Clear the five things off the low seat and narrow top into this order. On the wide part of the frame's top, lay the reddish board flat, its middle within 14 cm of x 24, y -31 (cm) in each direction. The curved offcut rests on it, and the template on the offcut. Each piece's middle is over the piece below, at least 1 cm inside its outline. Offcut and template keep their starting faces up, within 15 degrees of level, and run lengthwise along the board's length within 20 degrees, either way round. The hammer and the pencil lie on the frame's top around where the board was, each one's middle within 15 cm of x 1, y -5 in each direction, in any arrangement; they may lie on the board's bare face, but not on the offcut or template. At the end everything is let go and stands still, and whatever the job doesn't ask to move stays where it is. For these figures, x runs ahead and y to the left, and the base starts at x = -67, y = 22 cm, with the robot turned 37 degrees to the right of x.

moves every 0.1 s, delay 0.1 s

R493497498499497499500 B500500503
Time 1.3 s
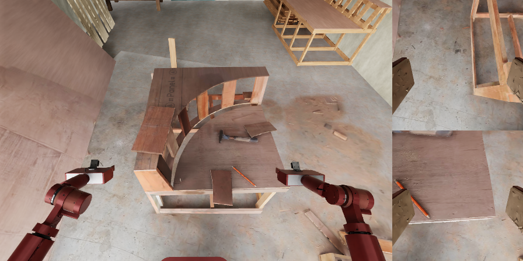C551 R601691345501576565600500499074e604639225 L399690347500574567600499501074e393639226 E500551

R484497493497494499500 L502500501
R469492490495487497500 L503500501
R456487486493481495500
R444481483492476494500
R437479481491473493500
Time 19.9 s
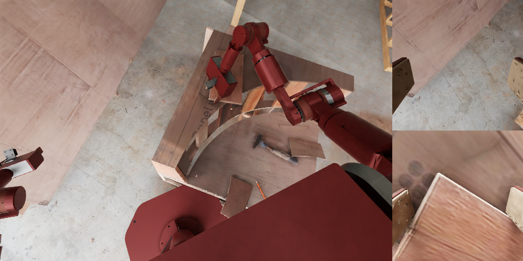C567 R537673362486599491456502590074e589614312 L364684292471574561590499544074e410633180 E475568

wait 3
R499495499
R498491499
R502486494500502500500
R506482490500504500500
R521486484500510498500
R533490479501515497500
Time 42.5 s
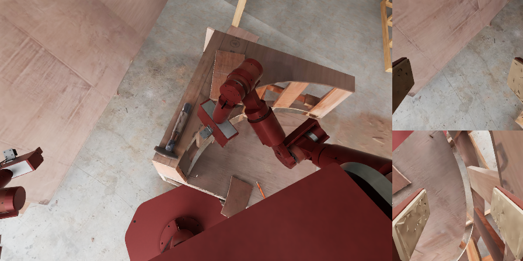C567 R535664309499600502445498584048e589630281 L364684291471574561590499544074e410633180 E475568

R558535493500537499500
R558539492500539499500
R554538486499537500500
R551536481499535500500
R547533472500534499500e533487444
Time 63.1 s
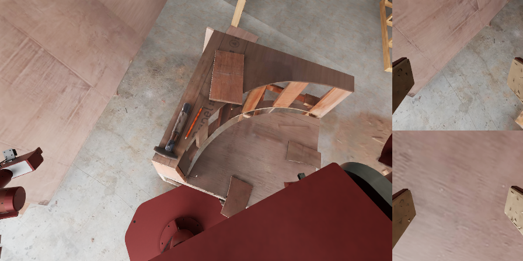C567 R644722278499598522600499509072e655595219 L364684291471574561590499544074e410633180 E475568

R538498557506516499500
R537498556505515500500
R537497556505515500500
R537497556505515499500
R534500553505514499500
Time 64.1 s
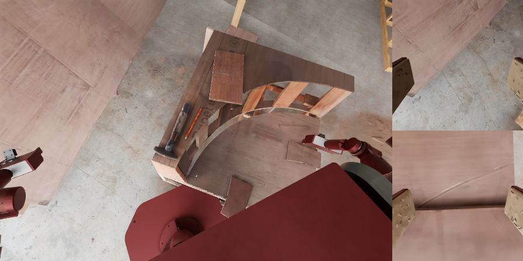C567 R678725329514593533593498464072e652612251 L364684291471574561590499544074e410633180 E475568

R500513504
R499507503
R499503501
hold
hold
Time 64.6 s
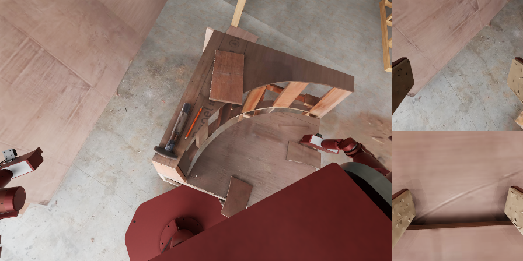C567 R679730331514593533593499464072e648615256 L364684291471574561590499544074e410633180 E475568

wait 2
R500501500
hold
R500501500
hold
R500501500
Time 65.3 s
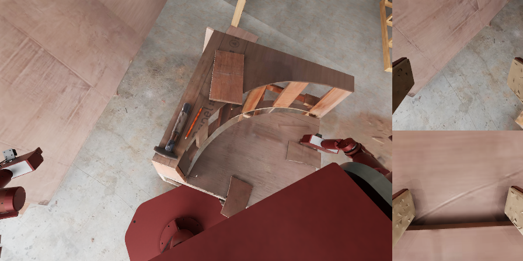C567 R678730331514593533593499463072e648615256 L364684291471574561590499544074e410633180 E475568

R500502500
hold
hold
hold
R500501500
R500502500
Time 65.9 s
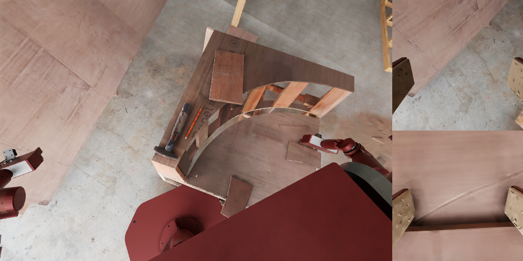C567 R678731331514593533593499463072e648615257 L364684291471574561590499544074e410633180 E475568

hold
hold
R500501500
hold
hold
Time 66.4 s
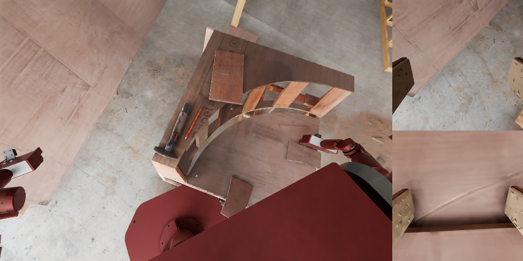C567 R678731331514593533593499463072e648616257 L364684291471574561590499544074e410633180 E475568

hold
R500499500
R500498499
R500498499
hold
hold
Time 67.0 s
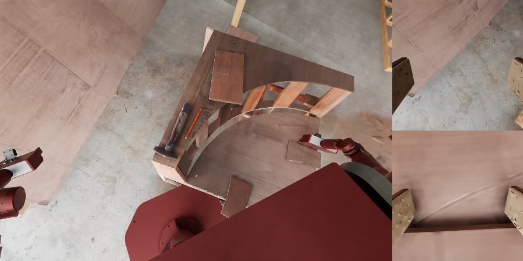C567 R678731331514593534593499464072e648615257 L364684291471574561590499544074e410633180 E475568

hold
R500500498
R499500497
R498500494499502501500
R497499490498504501500
R496499486497506501500
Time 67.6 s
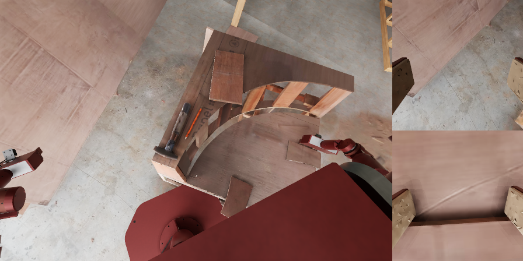C567 R678730330514593533592500461072e648615255 L364684291471574561590499544074e410632180 E475568

R497500481497508502500
R497501479497510502500
R495501479496511502500
R494500479496511502500
R494500479497512501500
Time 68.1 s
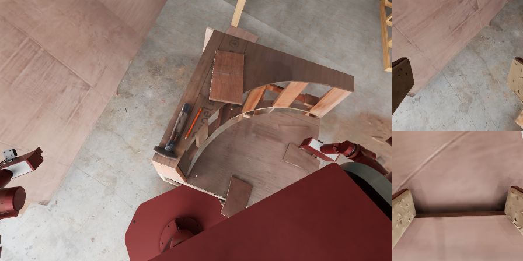C567 R675730320516596524583500445072e649614250 L364684291471574561590499544074e410632180 E475568

R493501479497512502500
R492501480497511502500
R489501479497511503500
R487501479497511503500
R484501479497508502500
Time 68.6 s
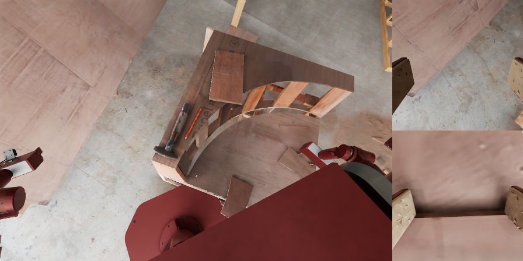C567 R671731309516597516569501428072e648613244 L364684291471574561590499544074e410632180 E475568

R481501480498504502500
R478501481499498502500
R476500482499492501500
R475500484499488500500
R475501485499486500500
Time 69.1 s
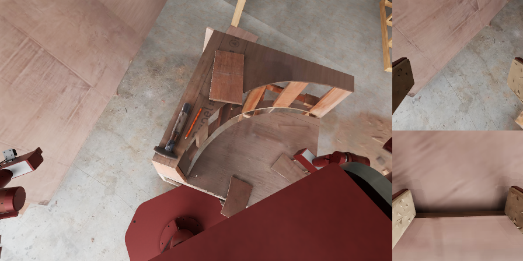C567 R660731300513598513571501429072e647612235 L364684291471574561590499544074e410632180 E475568

R476501484500484500500
R476500482500483500500
R477500480500483500500
R479500479500483500500
R480501478500483500500
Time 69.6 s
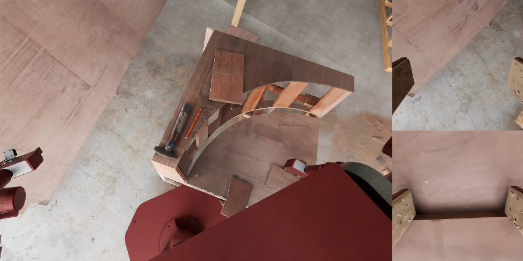C567 R647731291508598517589500454072e647609228 L364684291471574561590499544074e410632180 E475568

R481501477500483500500
R483500475499483500500
R485500475499483500500
R486500474500483500500
R487500473500483500500
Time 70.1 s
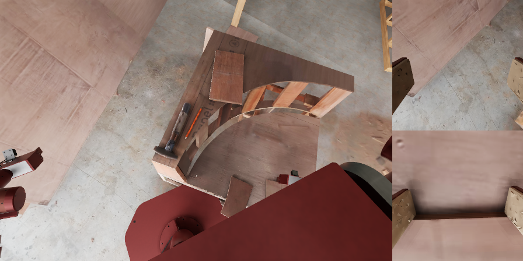C567 R637732278503598518599500485072e650604222 L364684291471574561590499544074e410632180 E475568

R490500472500483500500
R492500473500483500500
R493500474500484500500
R495500476500486500500
R497500484500491500500
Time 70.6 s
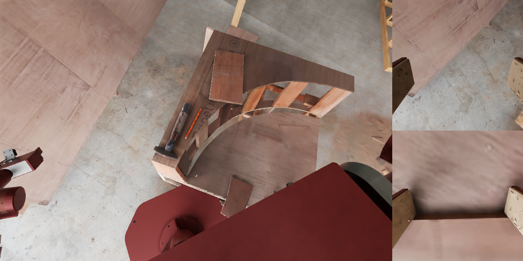C567 R632732264497598518599500515072e654599220 L364684291471574561590499544074e410632180 E475568

R498500490500495500500
R499500495
hold
hold
hold
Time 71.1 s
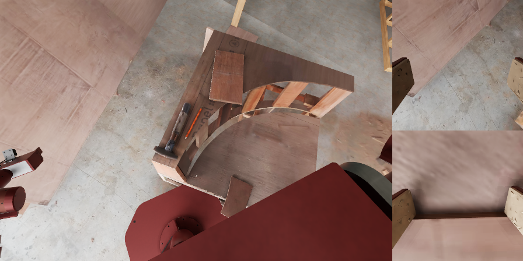C567 R631732261496598518598500522072e655597219 L364684291471574561590499544074e410632180 E475568

R500496501
R500492502
R499484498501498498500
R497478493502496495500
R492476481504491490500
R490476473506488487500
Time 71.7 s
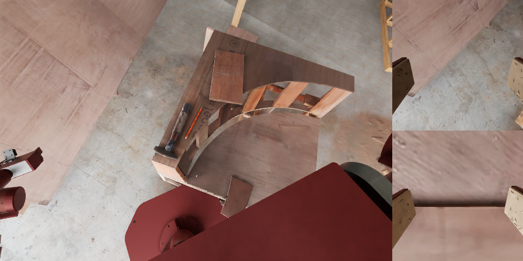C567 R631724259501598521596493528072e650592211 L364684291471574561590499544074e410632180 E475568

R486479461507485483500
R484482456509481479500
R482489454510481478500
R482496456509482479500
R481506459509482479500
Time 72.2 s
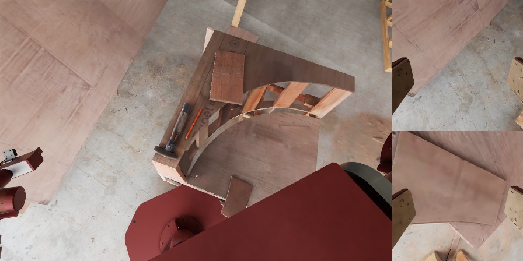C567 R626715240525587542572454552072e609586183 L364684291471574561590499544074e410632180 E475568

R476514459509483481500
R490515469512483478493e493539526
R492515469513483475493e511553536
R495510480509489482500e520548534
R496505492506494489500e524537529
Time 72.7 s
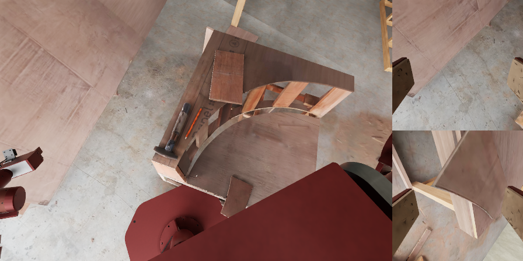C567 R616722222533571562537430561066e586599191 L364684291471574561590499544074e410632180 E475568

R499503499503498496500
hold
hold
hold
hold
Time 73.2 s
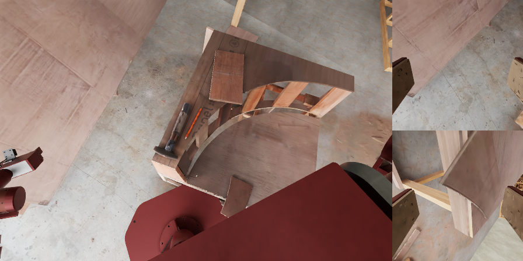C567 R616724221535566566530425559066e591608198 L364684291471574561590499544074e410632180 E475568

R501502503
R501505505
R502509510500501500500
R504513514500502500500
R505515516
R506515517501501501500
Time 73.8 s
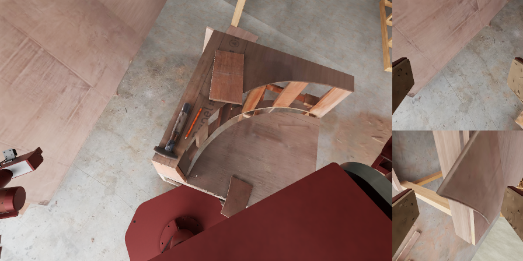C567 R617728226536567566532425559066e593612203 L364684291471574561590499544074e410632180 E475568

R507513514
R507511512
R505507509
R503504506
R501502503
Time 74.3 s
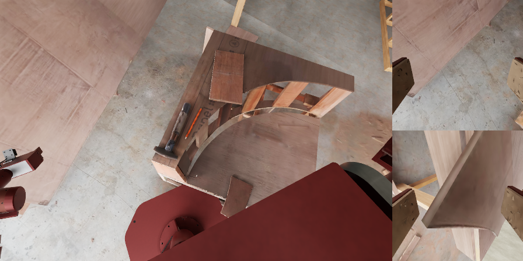C567 R620733231536567565533425558066e601619213 L364684291471574561590499544074e410632180 E475568

hold
hold
hold
R500500500500500500460
R500500500500500500460
